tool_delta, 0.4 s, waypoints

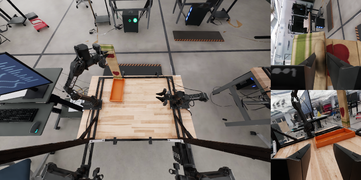R 203 820 315, -98 0 18, 17 27 95, 35. L -231 507 558, 60 24 76, -4 96 -27, 14. Camera 1029, -1 91 42, 100 2 0

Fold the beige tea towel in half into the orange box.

R500500500500500500501 L498526507497500498486
